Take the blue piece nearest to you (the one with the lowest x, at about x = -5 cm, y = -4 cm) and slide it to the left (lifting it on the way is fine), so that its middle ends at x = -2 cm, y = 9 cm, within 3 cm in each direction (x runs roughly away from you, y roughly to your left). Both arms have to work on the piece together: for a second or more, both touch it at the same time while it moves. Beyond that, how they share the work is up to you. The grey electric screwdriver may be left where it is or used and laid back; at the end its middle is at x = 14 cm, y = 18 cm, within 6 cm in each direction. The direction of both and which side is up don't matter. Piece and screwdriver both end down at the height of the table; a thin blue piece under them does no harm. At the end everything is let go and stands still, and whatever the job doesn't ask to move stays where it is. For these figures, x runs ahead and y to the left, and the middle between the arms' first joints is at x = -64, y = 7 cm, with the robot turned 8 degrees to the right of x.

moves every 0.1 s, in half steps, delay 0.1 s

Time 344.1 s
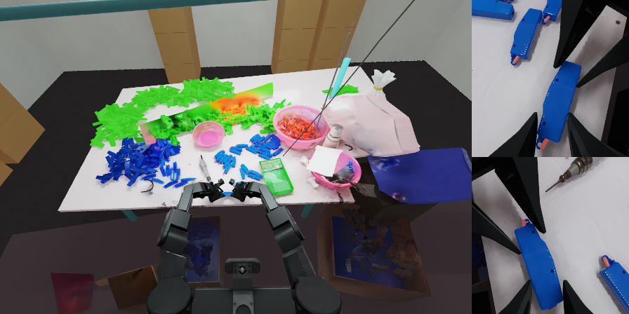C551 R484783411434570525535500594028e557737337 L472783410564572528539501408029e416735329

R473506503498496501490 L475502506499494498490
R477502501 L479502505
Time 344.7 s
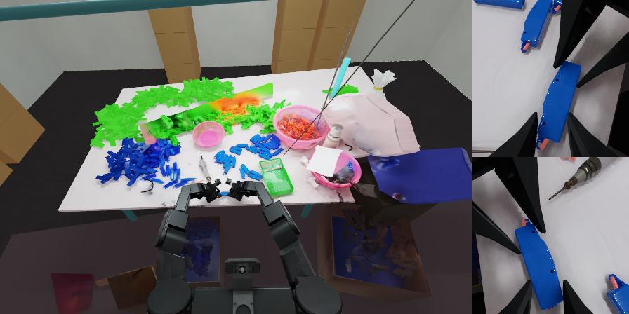C551 R479784412433571523532500595028e553732341 L468784411563572530542501409029e414735328

R489504499 L487506500
R491502499 L491506499
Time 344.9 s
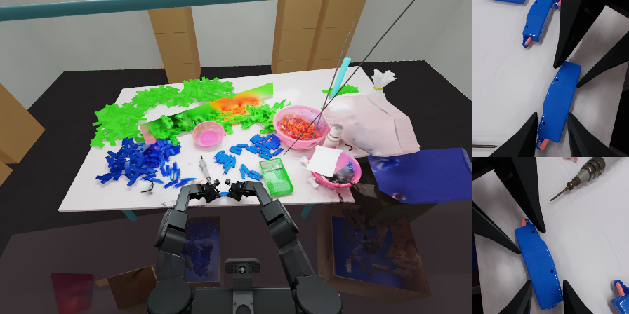C551 R479785412433571522532501595028e552731341 L468785411563571530542501409029e414735328

R493500498 L493506498
R493500498 L491504499
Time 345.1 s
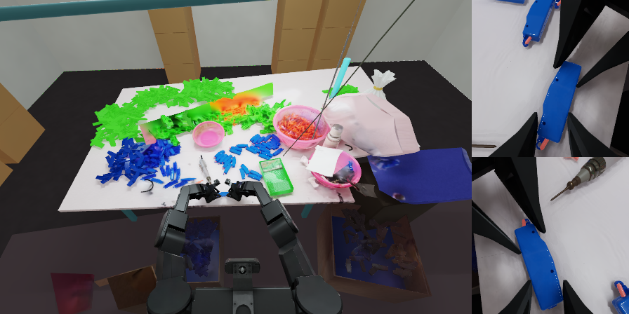C551 R479785412433571522532501595028e552731341 L468785411563571530542501409029e414735328

R493500498 L494502500
R493498498 L494504500
R493498498 L494504500
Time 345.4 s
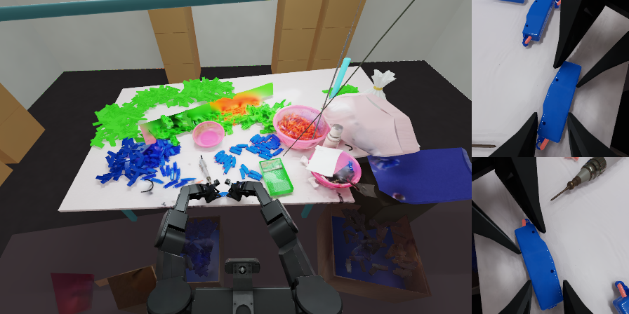C551 R479785412433571522532501595028e552731341 L468785411563571530542501409029e414735328

R493498498 L494502500
R493498498 L494502500
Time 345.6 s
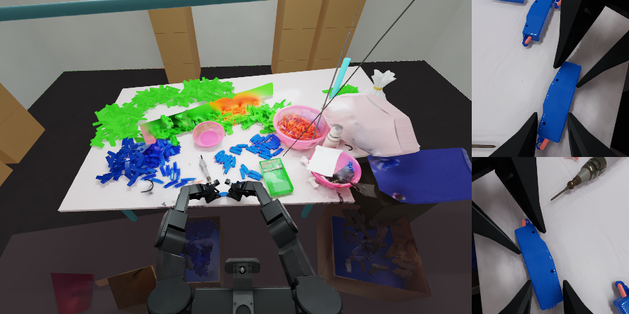C551 R479785412433571522532501595028e552731341 L468785411564571530542501409029e414735328

R493498498 L496502499
R493498498 L496500501
R496498499
R496498499
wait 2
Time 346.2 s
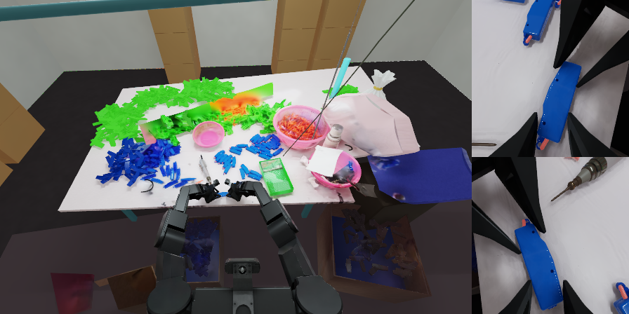C551 R479785412433571522532501595028e551731341 L467785411564571530542501409029e414735328

R497496499502500499514 L500500500500498500514
R497494499502500499513 L500498500500498500513
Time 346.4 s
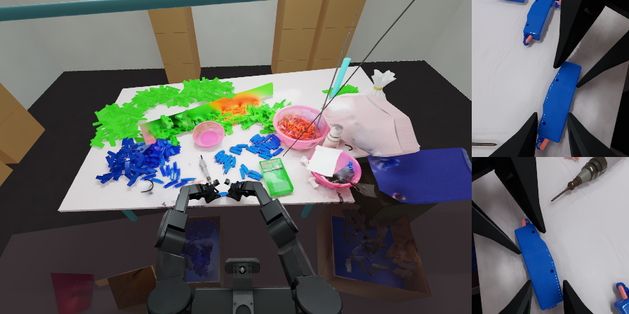C551 R479785412433571523532500595029e551731341 L467785411563571531543501410030e414735328

R500484500501498502510 L500484500500500500510
R512478504 L497472499
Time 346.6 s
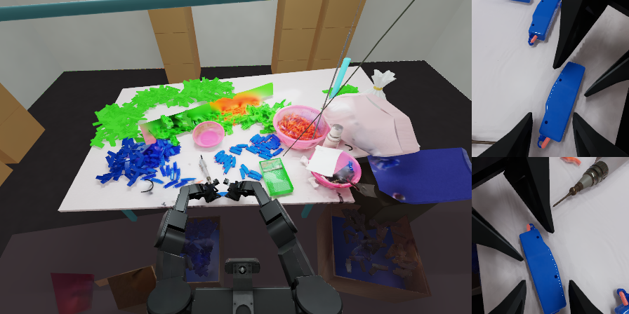C551 R476784411432571521530500595039e551731341 L467785412563572530544500410040e414735328

R530458509 L487448500
R540434512 L477428501
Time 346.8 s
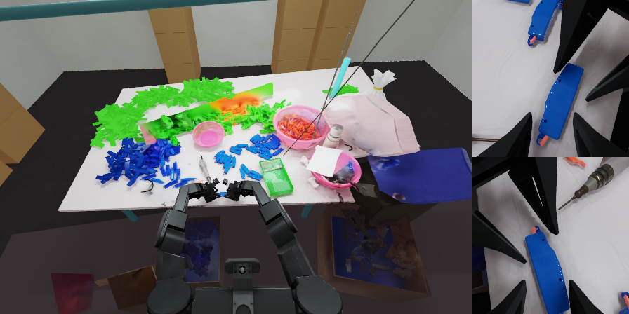C551 R475780410433572520530502596039e551732341 L467781411563572529544498410040e413735328

R541454516505504503500 L478448503
R545492514504508499500 L488478502
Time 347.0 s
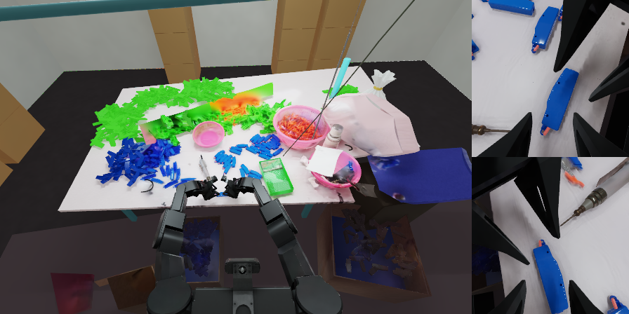C551 R475772411431569521529500596039e552732341 L464775412564571531544499410040e412735327

R541516507499506496500 L499492498
R534514506 L502494499
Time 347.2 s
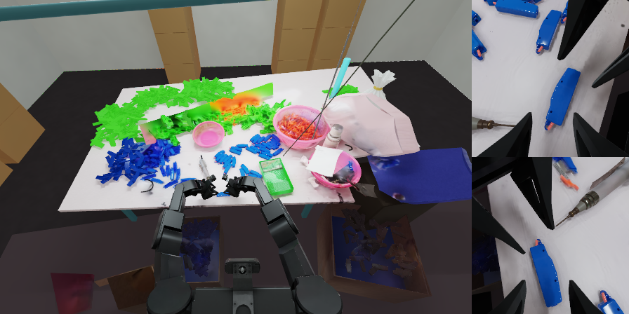C551 R476773411432570521529500596039e553732340 L464775412563571531544499410040e411734327

R537512509499506498500 L502494499
R537510509499506498500 L502494499
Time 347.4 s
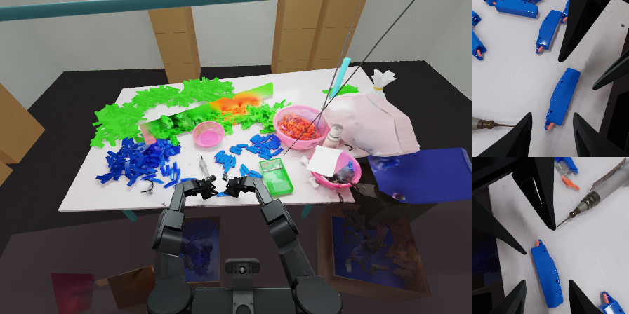C551 R477773411432570521529500596039e553733340 L464775412563571531544500410040e411734327

R532512506 L502494499
R516506503
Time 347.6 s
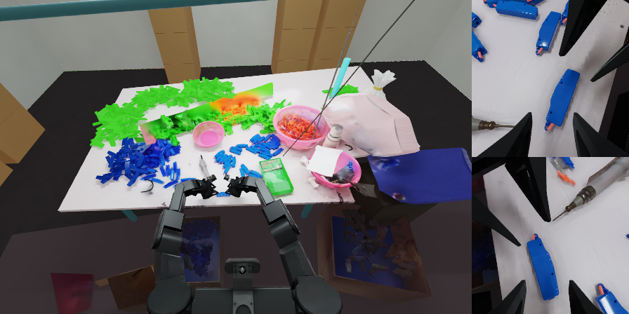C551 R480774412433571522531500595039e555733340 L464774412563571531544500410040e411734327

hold
hold
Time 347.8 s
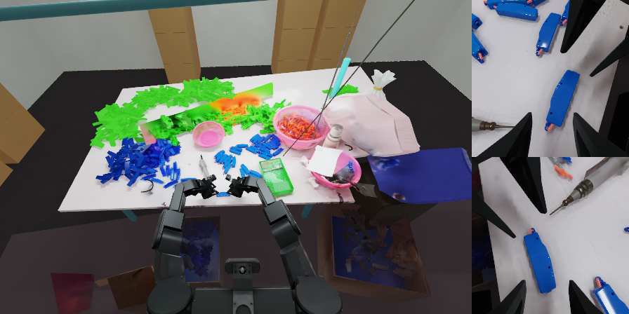C551 R481774412433571522531500595039e555733340 L464774412564571531544500410040e411735327

hold
hold
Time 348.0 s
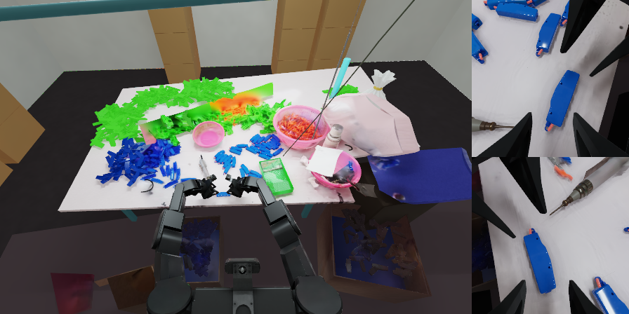C551 R481774412433571522531500595039e555733340 L464774412564571531544500410040e411735327

hold
hold
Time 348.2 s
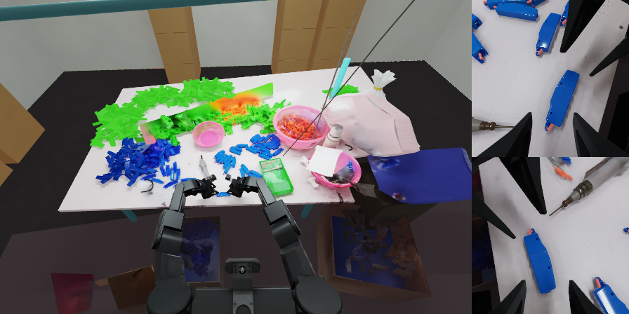C551 R481774412433570522531500595039e555733340 L464774412563571531544500410040e411735327

hold
hold
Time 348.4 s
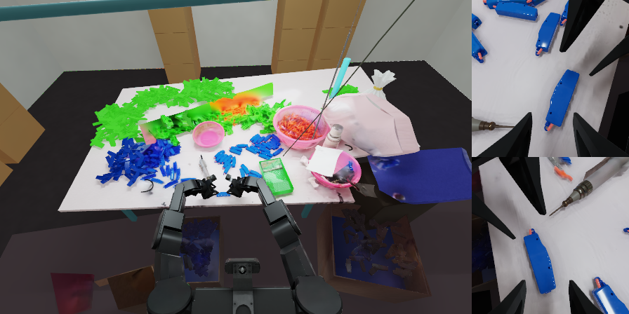C551 R480774412433570522531500595039e555733340 L464774412563571531544500410040e411735327

hold
hold
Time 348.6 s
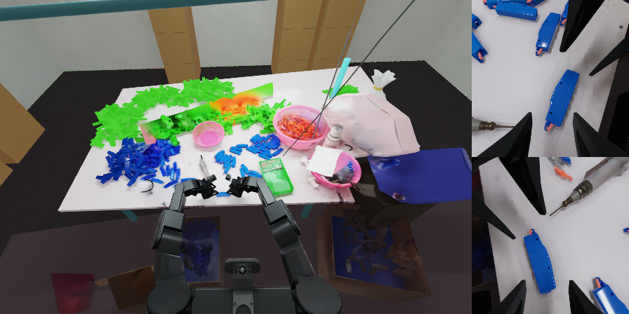C551 R480774412433570522531500595039e555733340 L464774412563571531544500410040e411735327

hold
hold
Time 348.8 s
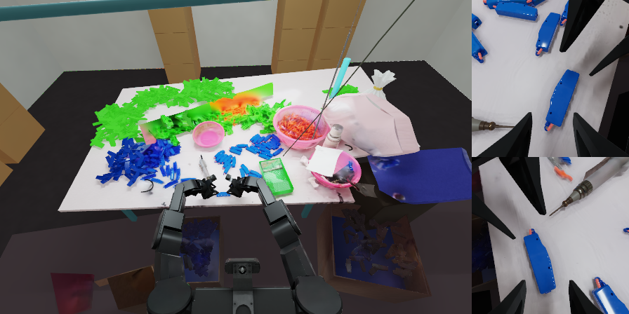C551 R480774412433570522531500595039e555733340 L464774412563571531544500410040e411735327

hold
hold
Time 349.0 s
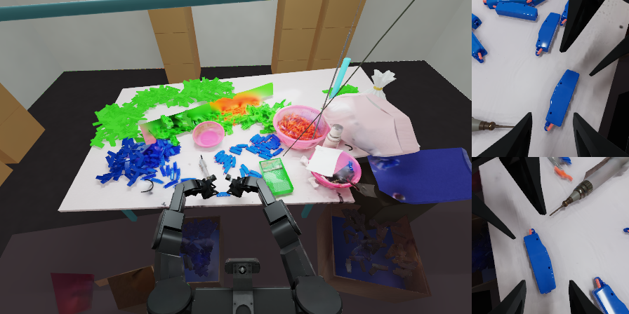C551 R480774412433570522531500595039e555733340 L464774412563571531544500410040e411735327

done
